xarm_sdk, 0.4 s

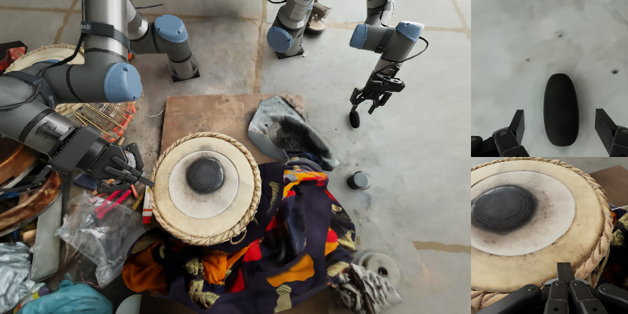R 651 -397 337, 51 57 -64, 74 -67 0, 0. L 493 434 60, 43 -16 -89, -35 -94 0, 70. Camera 786 -218 778, -31 8 -95, 26 97 0
right.set_servo_cartesian([650.6, -396.8, 336.6, 179.6, -50.0, 48.4])
right.set_gripper_position(4)
left.set_servo_cartesian([493.1, 433.9, 60.0, 179.9, -27.3, -20.5])
left.set_gripper_position(676)

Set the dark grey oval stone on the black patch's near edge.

right.set_gripper_position(3)
left.set_servo_cartesian([500.8, 429.9, 40.9, 179.9, -27.2, -20.4])
left.set_gripper_position(684)
